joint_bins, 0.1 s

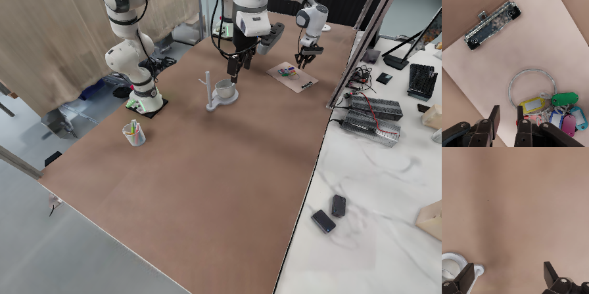R joints -6 16 1 -72 0 84 -2, 613 -584 453, -7 1 -100, -4 -100 0, 88. L joints -16 62 -15 -55 15 114 30, 715 218 71, -3 0 -100, -86 -51 2, 25. Camera 859 -1144 868, -30 51 -81, 87 49 -2

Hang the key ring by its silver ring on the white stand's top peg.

128 128 128 128 128 128 128 254 128 130 128 130 128 128 130 74
